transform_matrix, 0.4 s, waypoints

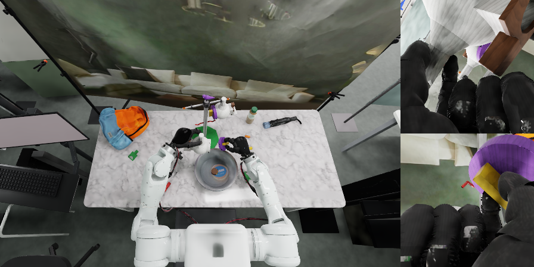R 495 -95 234, 20 82 -54, -87 -10 -48, 10, tips -15 -155 177, -13 -164 170, -14 -128 91, -2 -131 77, 6 -133 70. L 452 45 402, -10 -96 -26, 99 -10 -1, 21, tips -30 148 194, -13 165 189, -29 126 96, -17 127 82, -2 122 75. Camera 47 55 1313, 43 -1 -90, -1 -100 0
right matrix: 0.441 -0.874 0.204 0.495 -0.570 -0.097 0.816 -0.095 -0.693 -0.476 -0.541 0.234; gripper: 0.010; thumb: -0.015 -0.155 0.177; index: -0.013 -0.164 0.170; middle: -0.014 -0.128 0.091; ring: -0.002 -0.131 0.077; little: 0.006 -0.133 0.070
left matrix: 0.015 0.994 -0.104 0.452 0.259 -0.105 -0.960 0.045 -0.966 -0.012 -0.259 0.402; gripper: 0.021; thumb: -0.030 0.148 0.194; index: -0.013 0.165 0.189; middle: -0.029 0.126 0.096; ring: -0.017 0.127 0.082; little: -0.002 0.122 0.075

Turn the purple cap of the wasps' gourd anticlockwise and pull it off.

right matrix: 0.217 -0.964 0.154 0.548 -0.884 -0.127 0.451 -0.121 -0.415 -0.234 -0.879 0.153; gripper: 0.000
left matrix: 0.016 0.995 -0.102 0.452 0.260 -0.103 -0.960 0.045 -0.966 -0.012 -0.260 0.402; gripper: 0.000; thumb: -0.031 0.148 0.194; index: -0.014 0.166 0.190
